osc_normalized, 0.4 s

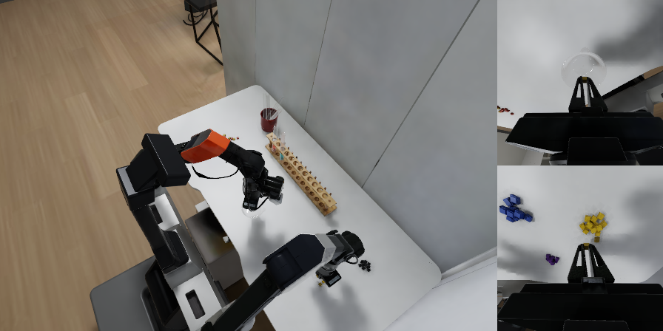R 361 -319 40, 0 -1 -100, 6 -100 1, 7. L 290 1 62, 0 0 -100, -67 -74 0, 7. Camera 42 -425 1025, 27 50 -82, 87 -49 -1

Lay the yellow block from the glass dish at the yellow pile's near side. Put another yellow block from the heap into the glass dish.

[-0.001, 0.003, -0.116, 0.000, -0.003, 0.000, 0.96, 0.008, -0.009, -0.176, -0.004, -0.003, 0.001, 0.99]
